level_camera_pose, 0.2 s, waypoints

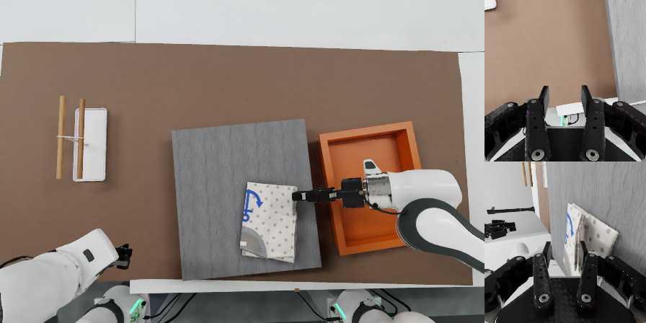R 158 717 -32, -91 41 -7, 41 91 2, 44. L -295 645 -151, 0 100 0, 99 0 -17, 44. Camera 884, 1 100 9, 100 -1 0
R540679242409541493541591502044 L426661212500600500599500483044

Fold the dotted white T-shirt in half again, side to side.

R543677242409541493541591503045 L426661212500600500598500482044
